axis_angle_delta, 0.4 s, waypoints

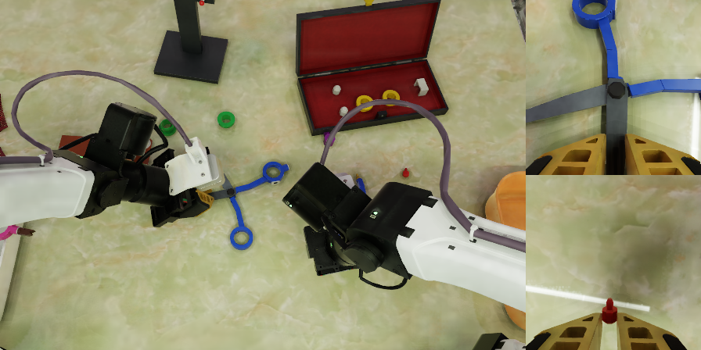R 193 -130 41, 23 1 -97, 19 -98 3, 8. L 287 66 15, 15 -69 -71, -98 -22 1, 12. Camera 2 3 707, 42 -4 -91, -2 -100 4

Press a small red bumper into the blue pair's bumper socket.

right position: 8.3 7.0 0.2; rotation: 0.67 -0.73 -0.12 2.3; gripper: 0.0
left position: 0.0 0.0 0.0; gripper: 0.0
